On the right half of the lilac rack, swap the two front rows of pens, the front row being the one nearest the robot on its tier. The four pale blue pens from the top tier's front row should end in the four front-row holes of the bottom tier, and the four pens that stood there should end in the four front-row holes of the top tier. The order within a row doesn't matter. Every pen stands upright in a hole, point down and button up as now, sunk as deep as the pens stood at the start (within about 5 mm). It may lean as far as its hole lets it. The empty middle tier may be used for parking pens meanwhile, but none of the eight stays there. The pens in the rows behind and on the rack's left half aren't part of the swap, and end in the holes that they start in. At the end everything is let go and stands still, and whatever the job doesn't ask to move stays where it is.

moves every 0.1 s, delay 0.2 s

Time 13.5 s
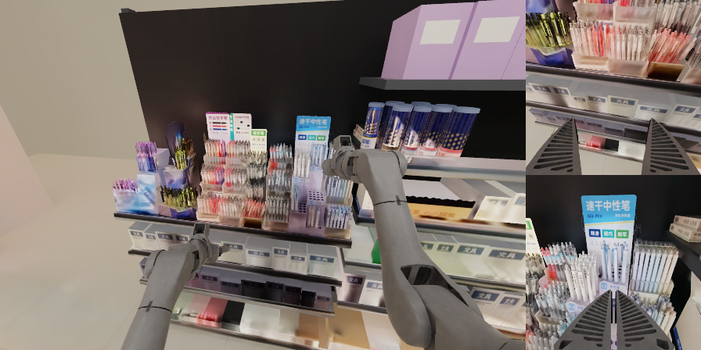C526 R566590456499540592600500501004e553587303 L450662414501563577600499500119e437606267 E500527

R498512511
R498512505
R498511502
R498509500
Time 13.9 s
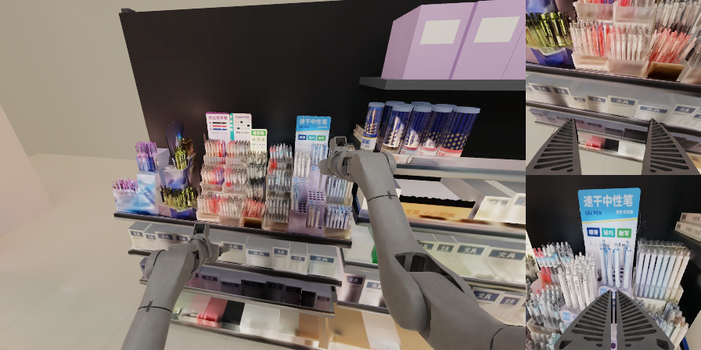C526 R565593463499539592600500501004e553584305 L450662414501563577600499500119e437606267 E500527

R499505499
R499502499
R499502499
R499502500
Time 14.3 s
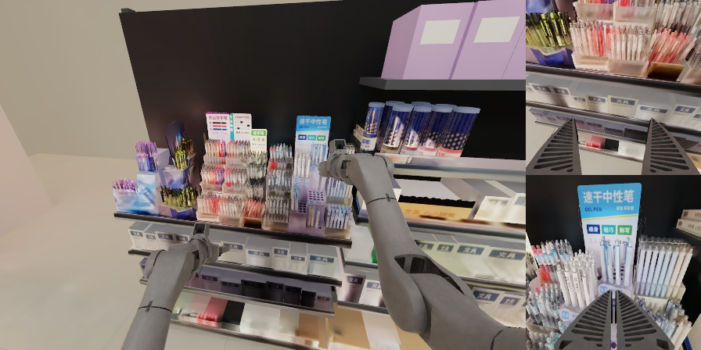C526 R565595463499539592600500501004e553585305 L450662414501563577600499500119e437606267 E500527

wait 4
R500505499
R501508498
R501508497
R501508499
R502508500
R502510501
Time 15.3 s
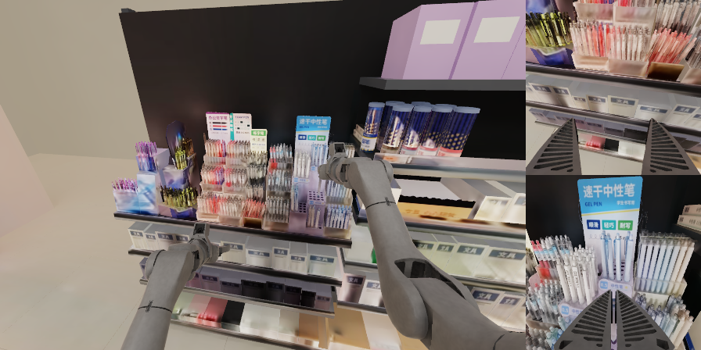C526 R565598462499539592600500501004e553586304 L450662414501563577600499500119e437606267 E500527

R502511501
R502511501499500500500
R503511500
R503510501
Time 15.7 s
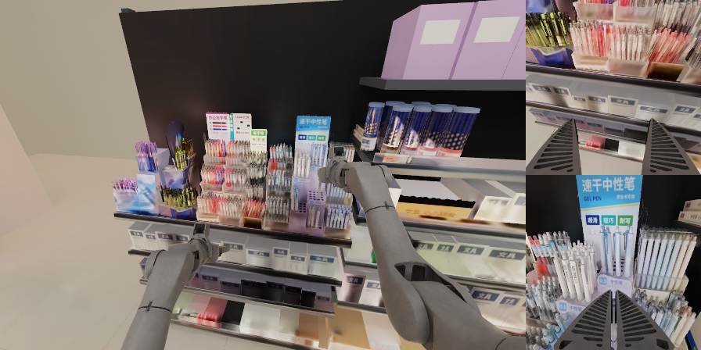C526 R565601462499539592600500501004e553587303 L450662414501563577600499500119e437606267 E500527

R502507501
R502505500
R502502500500500500514
R502502499499500500509
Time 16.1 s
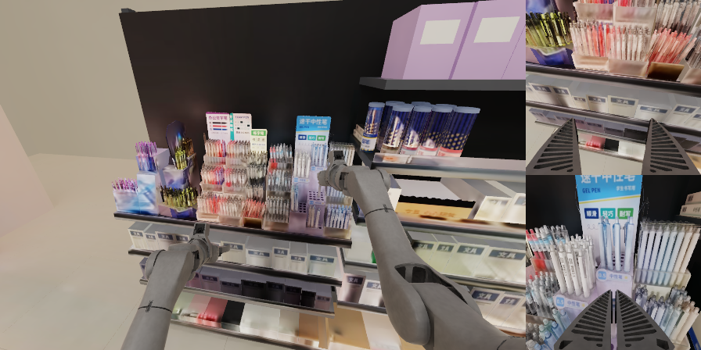C526 R566605463499540592600500501004e553587303 L450662414501563577600499500119e437606267 E500527

R501501500500500500505
hold
hold
hold
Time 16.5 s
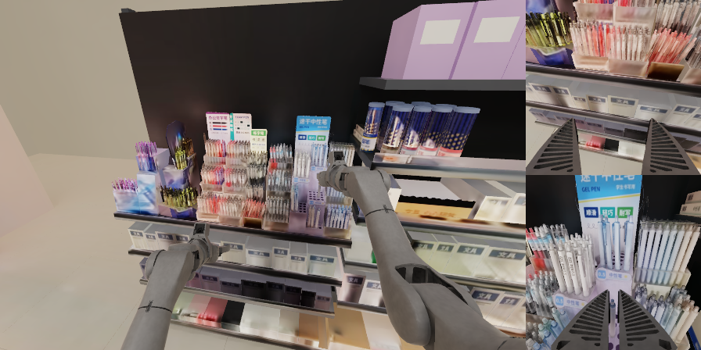C526 R566605463499539592600500501013e553587302 L450662414501563577600499500119e437606267 E500527

R501493500
R502486500
R504469502
R506455505
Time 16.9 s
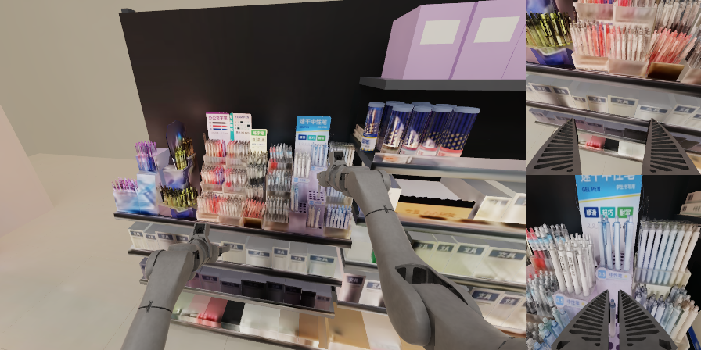C526 R566605462499540592600500501013e554587303 L450662414501563577600499500119e437606267 E500527

R509450508
R512451509
R511457508
R509462508
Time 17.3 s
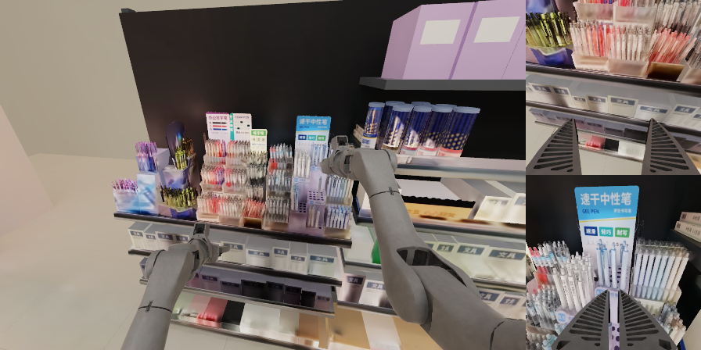C526 R568591464499540592600499501013e555582308 L450662414501563577600499500119e437606267 E500527

R507470506
R506474505
R504481503
R503485503
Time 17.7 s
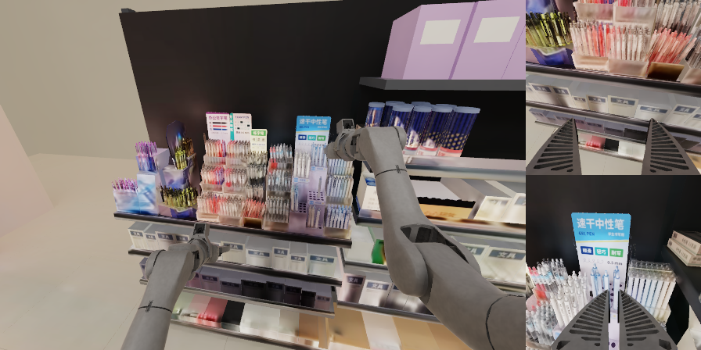C526 R571578466500540592600499501013e557575314 L450662414501563577600499500119e437606267 E500527

R502492502
R501495501
R500497500
R499497500
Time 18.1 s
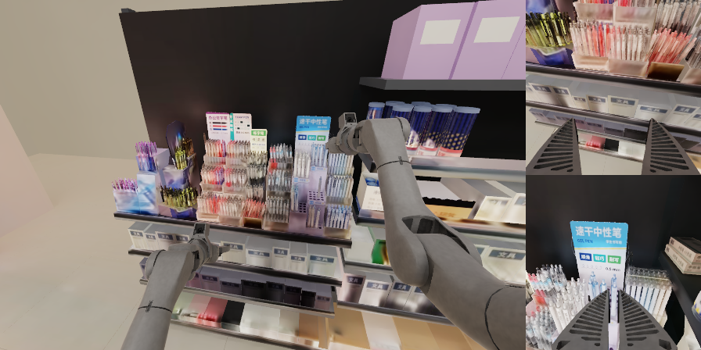C526 R572574467500540592600499501013e557572315 L450662414501563577600499500119e437606267 E500527

R499498500
R500497500
R500498500
hold
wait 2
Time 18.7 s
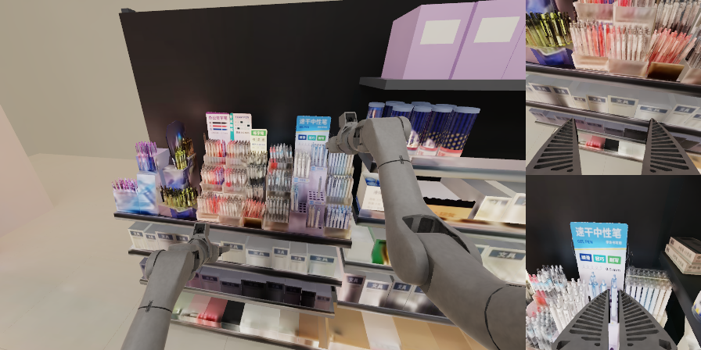C526 R572574467499540592600500501013e557571316 L450662414501563577600499500119e437606267 E500527

R500498505501501500500
R501497511
R501497516
R501496519
R500496518
R500496517
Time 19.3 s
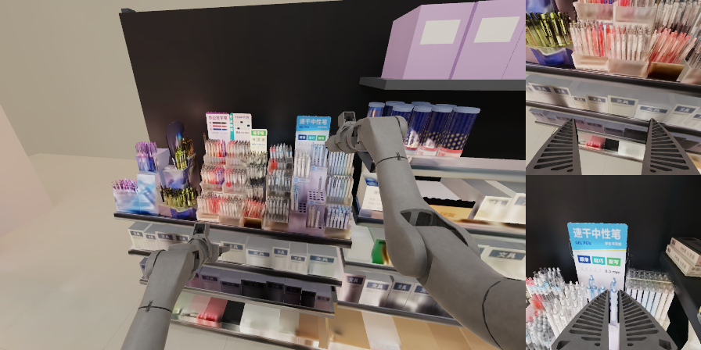C526 R573574472500540592600500500013e557568318 L450662414501563577600499500119e437606267 E500527

R500497513
R499498511
R499500507
R499501504
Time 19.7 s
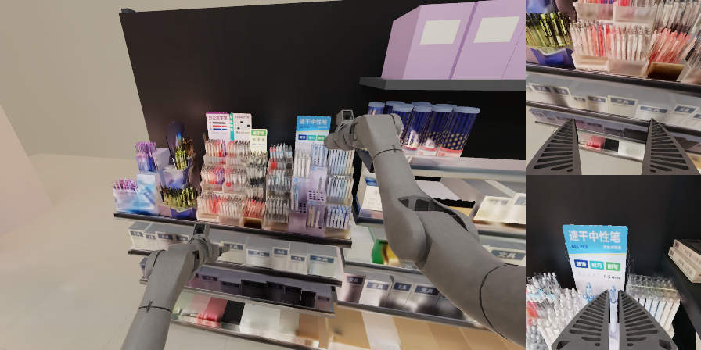C526 R573574477500539592600501500013e557564320 L450662414501563577600499500119e437606267 E500527

R499501502
R499502501
R500502501
R500503501
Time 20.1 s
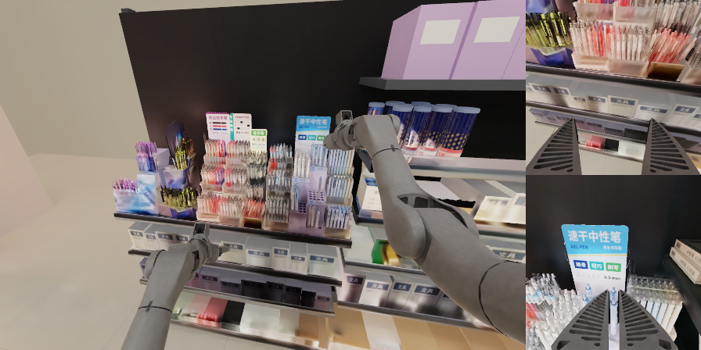C526 R573574478500539592600501500013e557563321 L450662414501563577600499500119e437606267 E500527

R500504501
R500504500
R500504500
R500504500
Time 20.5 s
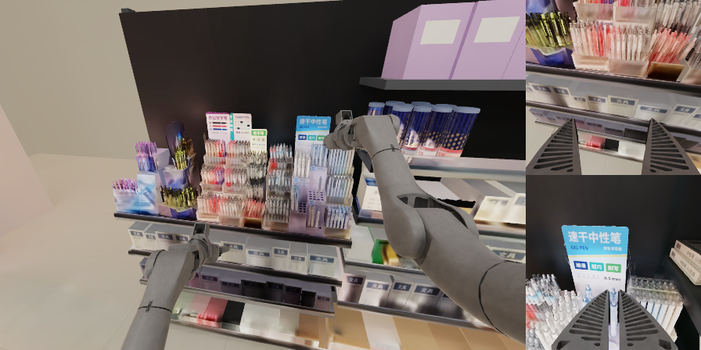C526 R573574478500539592600501500013e557563321 L450662414501563577600499500119e437606267 E500527

R500504500
R500502500
hold
hold
hold
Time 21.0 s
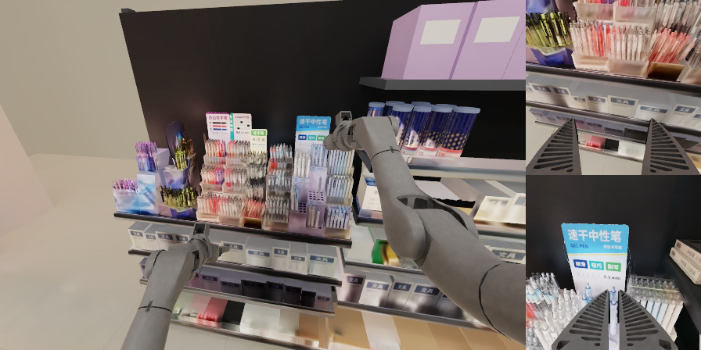C526 R573575478500539592600500500013e557563320 L450662414501563577600499500119e437606267 E500527

R499501500500500500495
R499501500500500500495
R500500500500500500495
R500499500500500500495
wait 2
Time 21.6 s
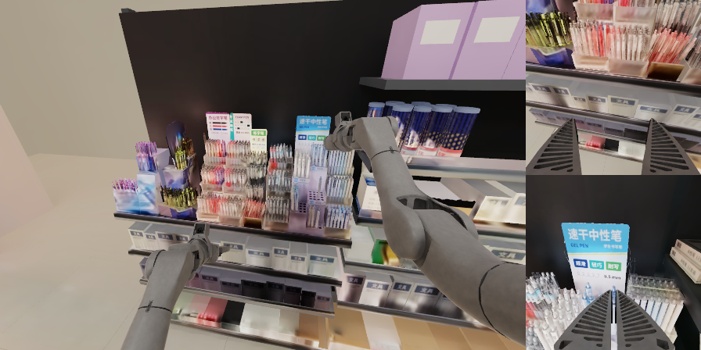C526 R573575478500539592600500500004e557563320 L450662414501563577600499500119e437606267 E500527

R500492501
R499485502500500500507
R499474502
R500468501
R500470497
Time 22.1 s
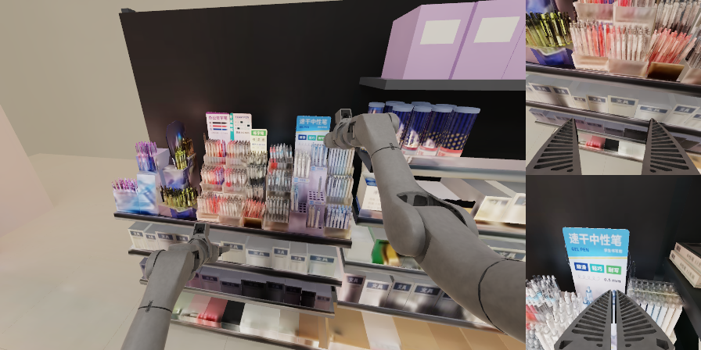C526 R572570479500539592600500500004e557561321 L450662414501563577600499500119e437606267 E500527

R499475494
R497486484
R496495475
R493515460
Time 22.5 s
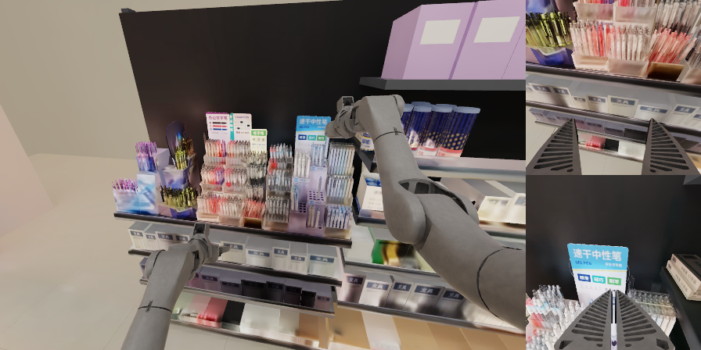C526 R572561477500538592600500500004e556559322 L450662414501563577600499500119e437606267 E500527

R492526450
R491540447
R492550448
R494561455
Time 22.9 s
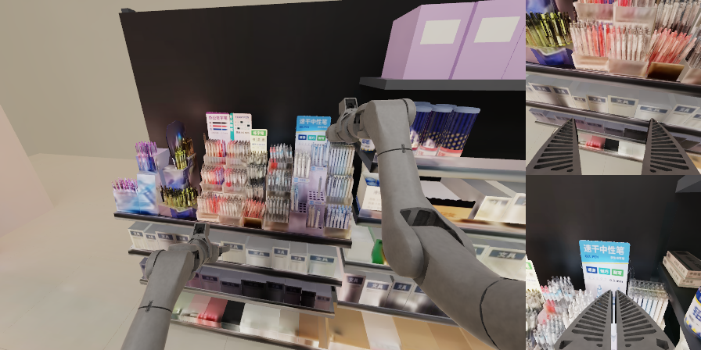C526 R568564459500537593600499500004e555574313 L450662414501563577600499500119e437606267 E500527

R496566461
R498568472
R499568480
R500565487
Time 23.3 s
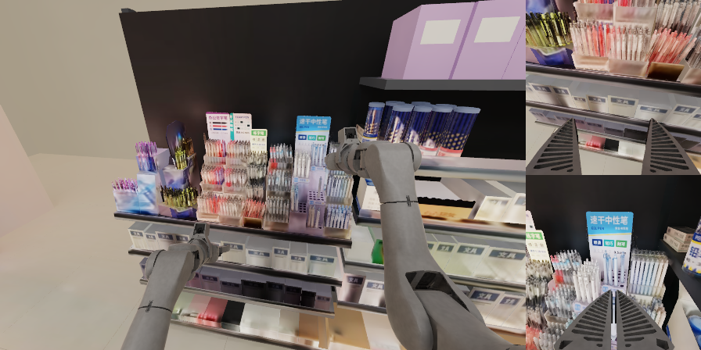C526 R565587444500538593600500500004e553591297 L450662414501563577600499500119e437606267 E500527

R500561492
R500555495
R500550496
R500543497
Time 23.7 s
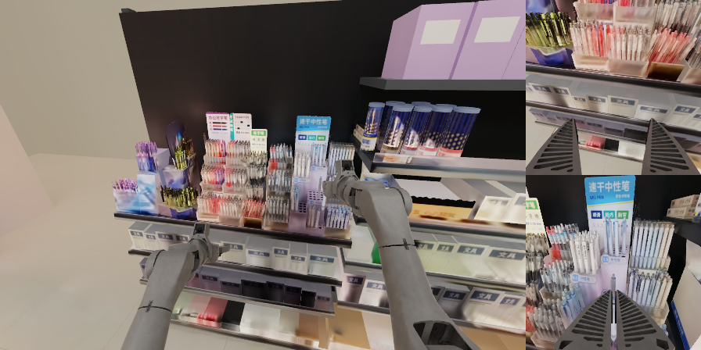C526 R565609441500538592600500500004e553600284 L450662414501563577600499500119e437606267 E500527

R500538498
R501528505
R502521510
R503510512
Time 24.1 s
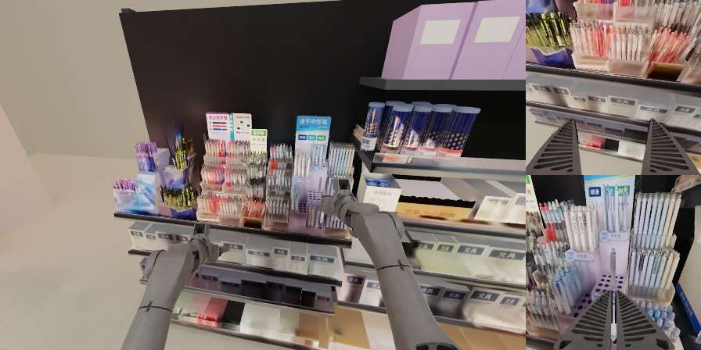C526 R565622441500539592600500500004e552602280 L450662414501563577600499500119e437606267 E500527

R503501512
R502498508
R502497504
R502498502
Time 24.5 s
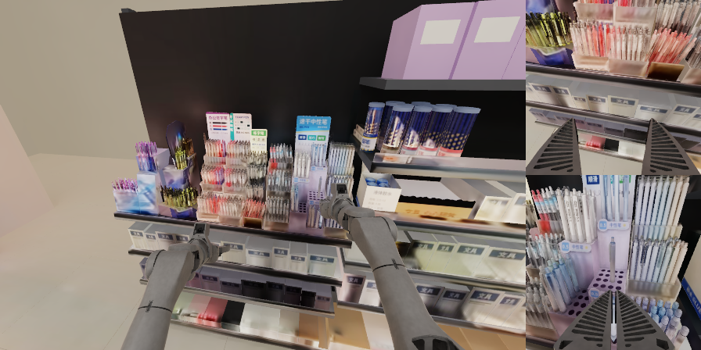C526 R566627444500539592600500500004e553601282 L450662414501563577600499500119e437606267 E500527

R501498502
R501498501
R502497501
R501498501
R502498501
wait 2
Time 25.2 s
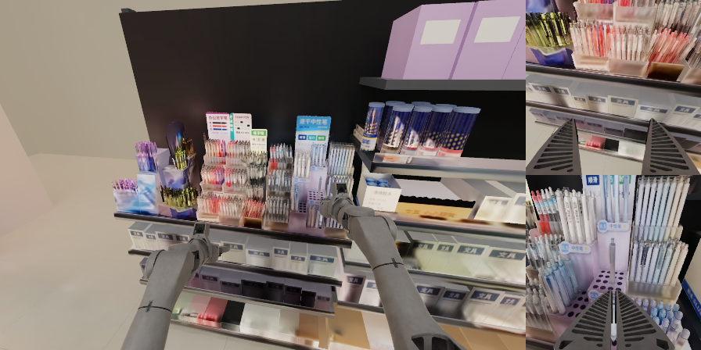C526 R566626445500539592600500500004e553601282 L450662414501563577600499500119e437606267 E500527

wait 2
R500504500
R499508499
R499508498
R500511498
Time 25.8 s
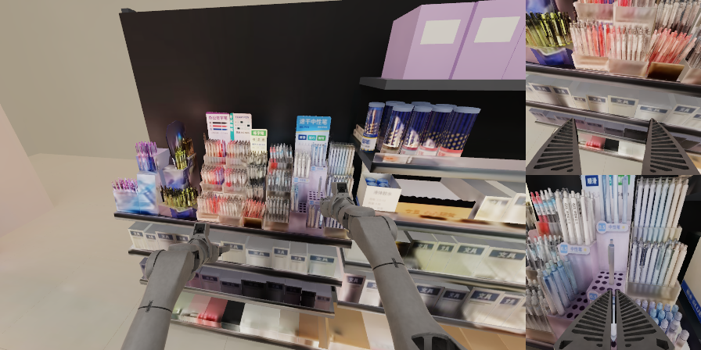C526 R566626445500538592600500500004e553601282 L450662414501563577600499500119e437606267 E500527

R501514498
R501516498
R502516498
R501516498
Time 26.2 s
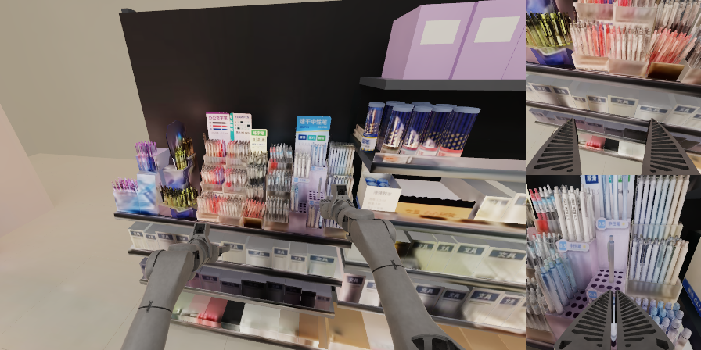C526 R567629446500538592600500500004e553601282 L450662414501563577600499500119e437606267 E500527

R501515497
R501516497
R502513497
R501510497
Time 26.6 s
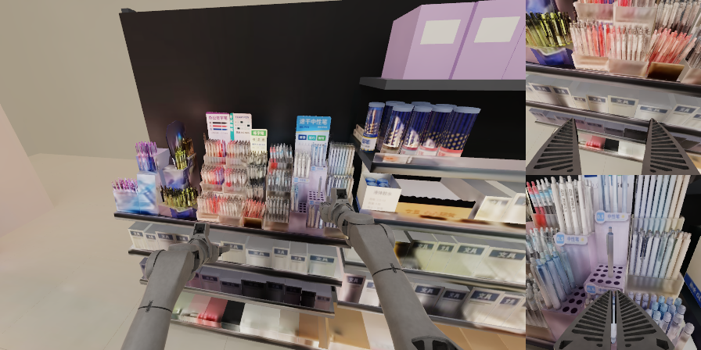C526 R567633446500538592600500500004e553601282 L450662414501563577600499500119e437606267 E500527

R501509498
R501508498499500501514
R501506497499500501510
R500505497499500500506
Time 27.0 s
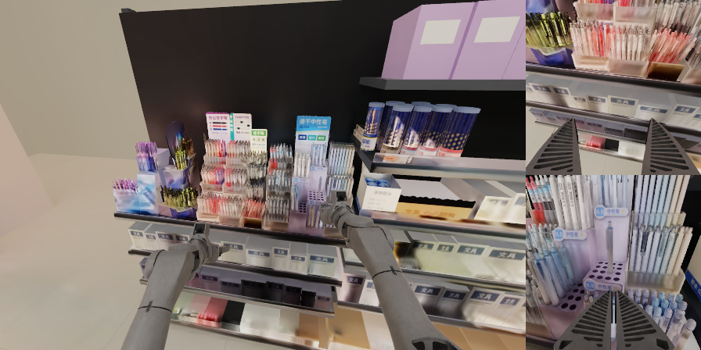C526 R567634446500538592600500500006e553601281 L450662414501563577600499500119e437606267 E500527

R499505498
R499505497
R499505498
R499504498
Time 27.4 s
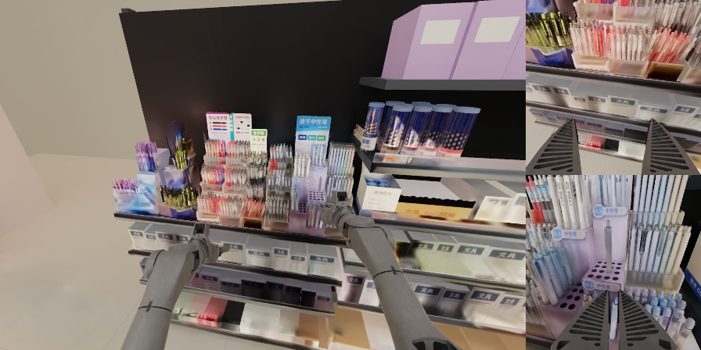C526 R568635445500538592600500500013e553601281 L450662414501563577600499500119e437606267 E500527

R499502499
R499502499
hold
R499499494
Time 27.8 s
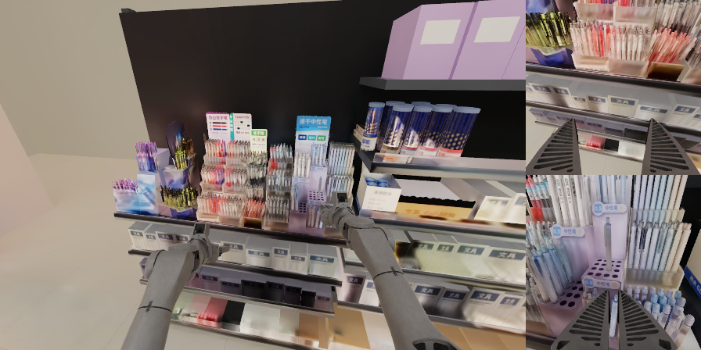C526 R568635445500539592600500500013e553602281 L450662414501563577600499500119e437606267 E500527

R499498488
R496498481
R493499478
R489500480
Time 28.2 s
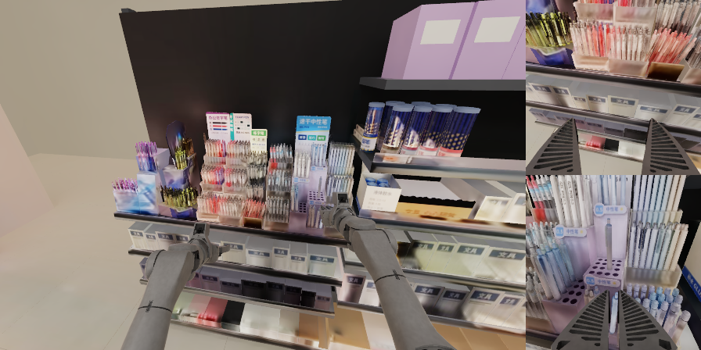C526 R567635442500539592600500500013e553603278 L450662414501563577600499500119e437606267 E500527

R489501484
R491501489
R494501492
R497500496
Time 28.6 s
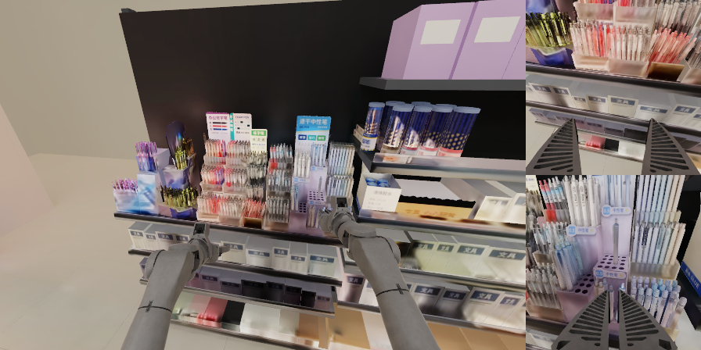C526 R563634435500539592600500500013e552605272 L450662414501563577600499500119e437606267 E500527

hold
hold
hold
R501498506
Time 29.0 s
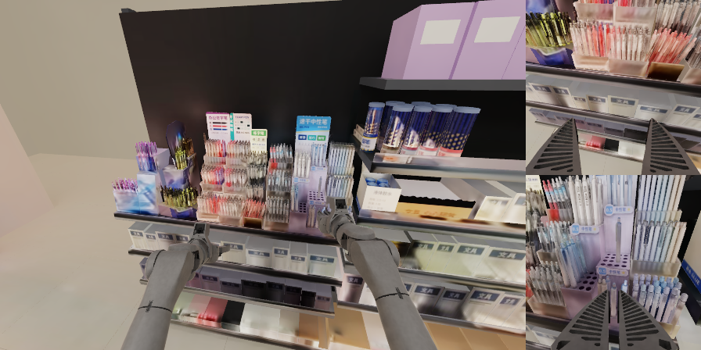C526 R562634434500539592600500500013e551605271 L450662414501563577600499500119e437606267 E500527

R500497511
R500495518
R500493521
R500492522
R500491521
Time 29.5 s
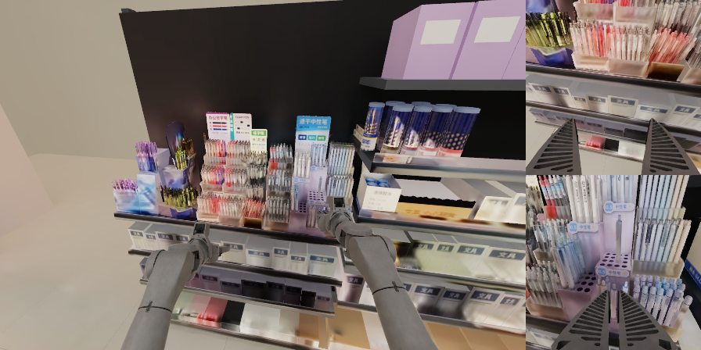C526 R562636438500541591600500500013e551604275 L450662414501563577600499500119e437606267 E500527

R500492517
R500493513
R501495509
R501495506
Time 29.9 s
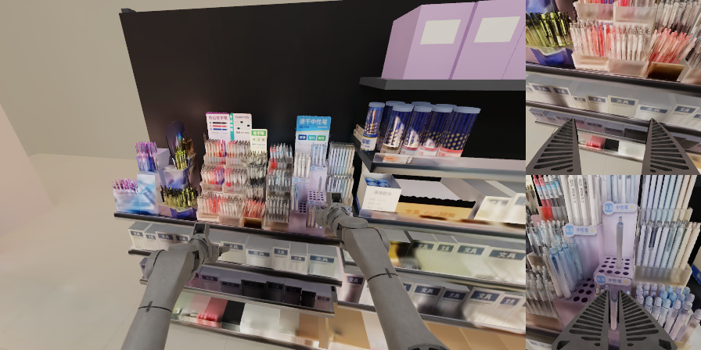C526 R562635443500540592600500500013e551602279 L450662414501563577600499500119e437606267 E500527

R501496505
R501496504
R501497503
R501497503
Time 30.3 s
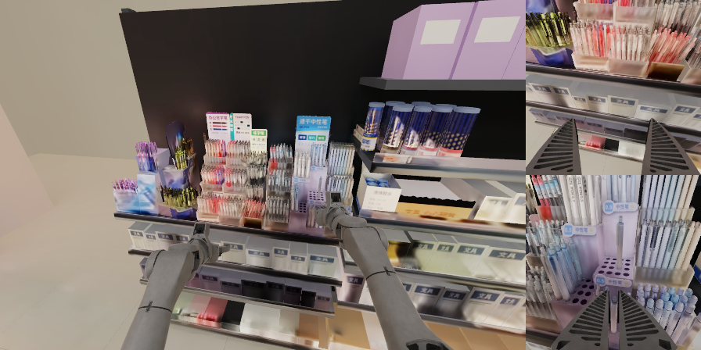C526 R562636444500540592600500500013e551602281 L450662414501563577600499500119e437606267 E500527

R501498503
R501498503
R501497503
R501496503
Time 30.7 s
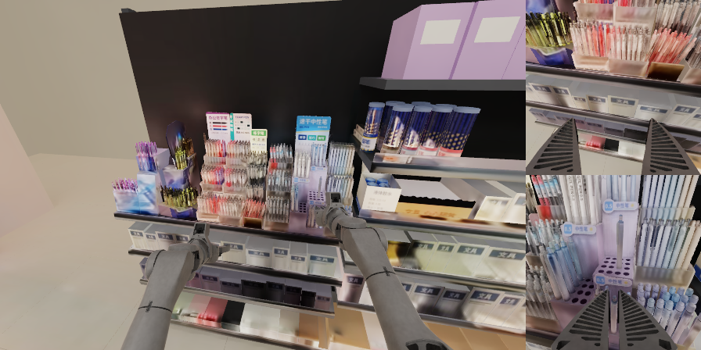C526 R562636444500540592600500500013e551601281 L450662414501563577600499500119e437606267 E500527

R501495503
R501495503
R501496502
R500498501
hold
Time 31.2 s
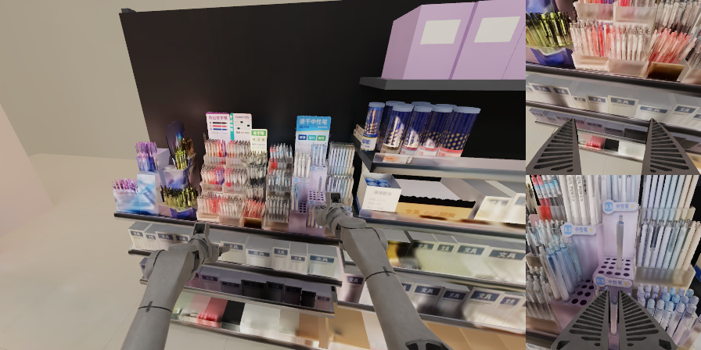C526 R562636445500539592600500500013e551601281 L450662414501563577600499500119e437606267 E500527

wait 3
R500500500500499500495
R500500500500499500495
R501500500500500500495
R500500500500500500495
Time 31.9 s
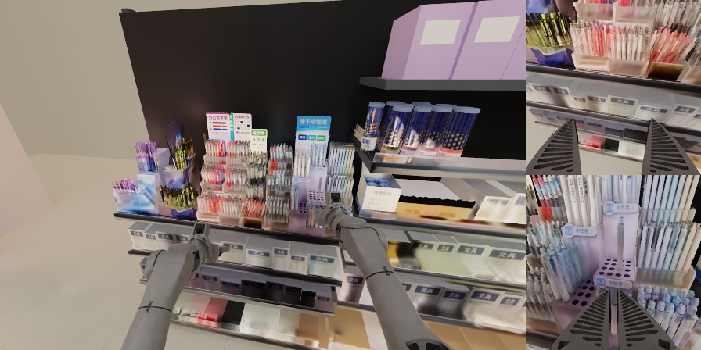C526 R562635445499539592600500501006e551601281 L450662414501563577600499500119e437606267 E500527

R500500500500500500495
hold
R500492501
R499484502500500500507
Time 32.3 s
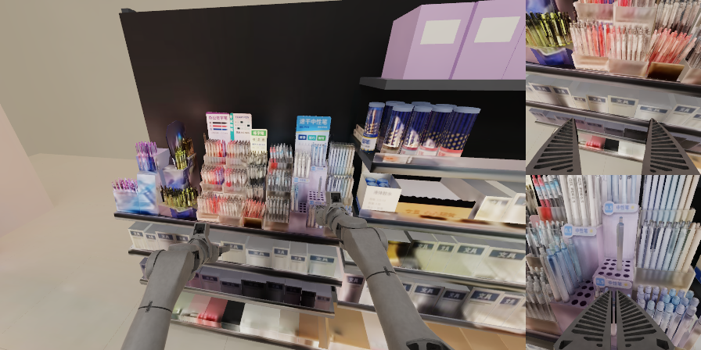C526 R562635445499539592600500501004e551601281 L450662414501563577600499500119e437606267 E500527

R499468501
R499455500
R499441500
R499435499
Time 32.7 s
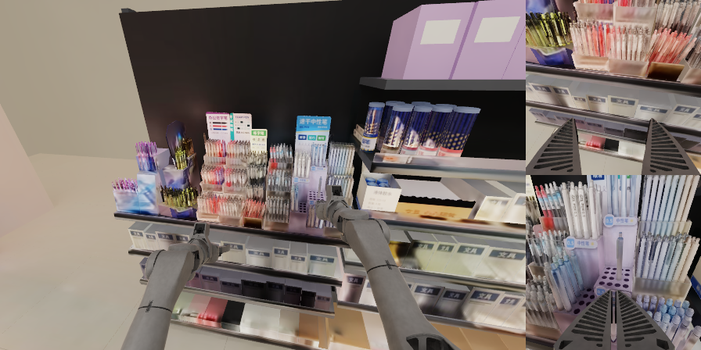C526 R562627445499539592600500501004e551600283 L450662414501563577600499500119e437606267 E500527

R500431500
R500431501
R504431508
R507432515
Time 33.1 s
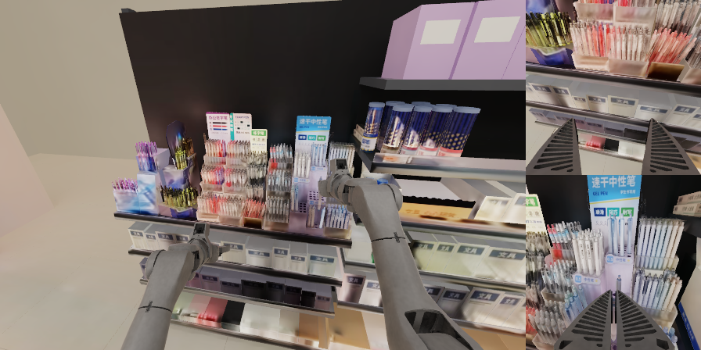C526 R562602445499539592600500501004e551596291 L450662414501563577600499500119e437606267 E500527

R512437522
R513444526
R513454529
R512460531
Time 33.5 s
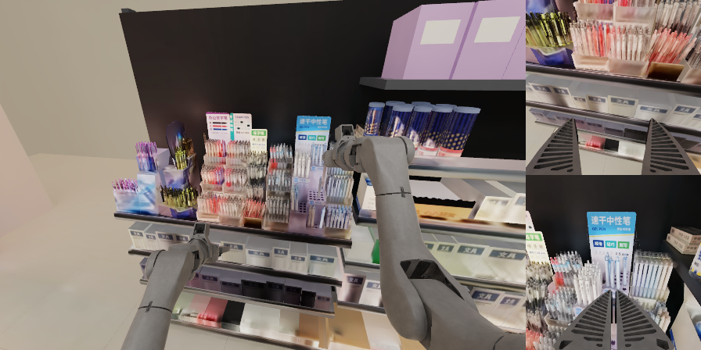C526 R566575453500539592600500501004e553582307 L450662414501563577600499500119e437606267 E500527

R511471532
R510476534
R508485534
R506490533
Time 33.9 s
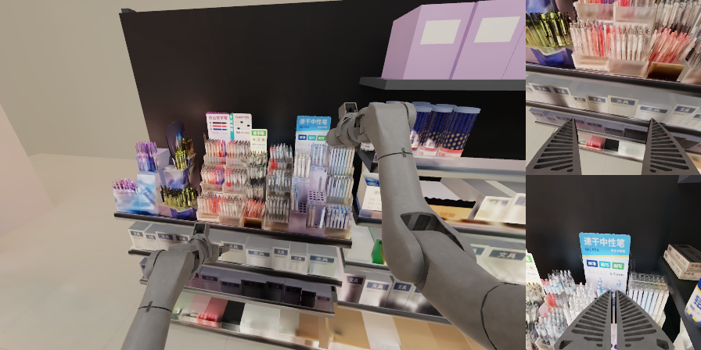C526 R570565464500540592600500501004e556570317 L450662414501563577600499500119e437606267 E500527

R503497527
R501502521
R500505514
R500506509
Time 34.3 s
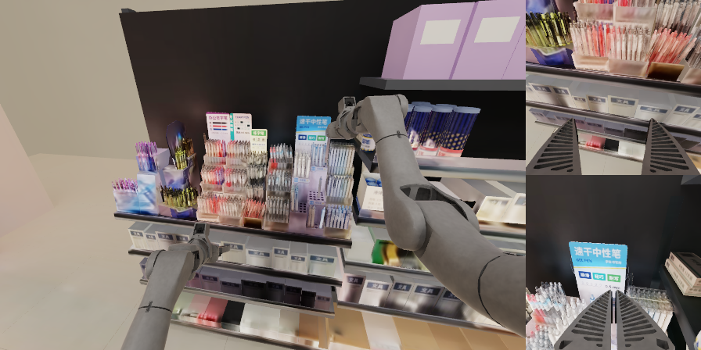C526 R573563475500539592600500500004e557560322 L450662414501563577600499500119e437606267 E500527

R499503504
R498502501
R498500500
R498500500
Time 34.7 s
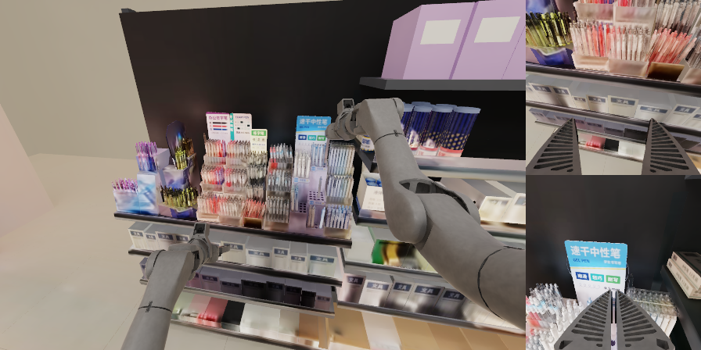C526 R573565479500539592600500500004e557557323 L450662414501563577600499500119e437606267 E500527

R498500500
R498501500
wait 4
R500504500
R501508500
R501512499
R501514499
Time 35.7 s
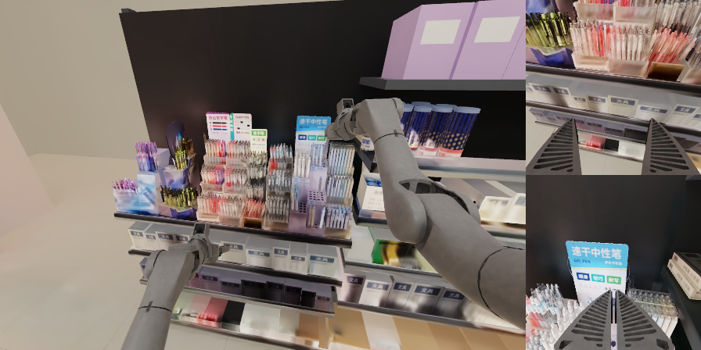C526 R573565479499539592600500501004e557558323 L450662414501563577600499500119e437606267 E500527

R501513500
R502514500
R502515499
R502516499
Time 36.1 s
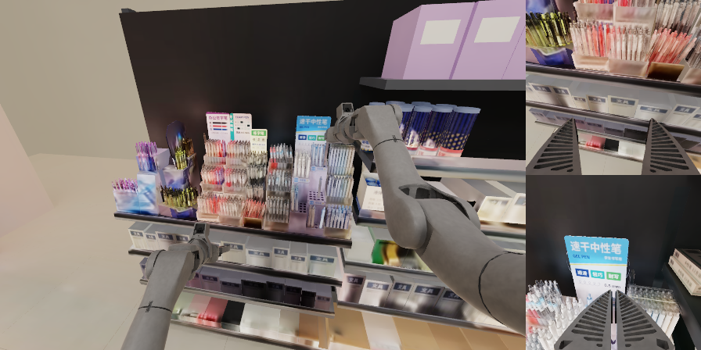C526 R573568479499539592600500501004e557560322 L450662414501563577600499500119e437606267 E500527

R503515500
R503510500
R502509499
R502508499
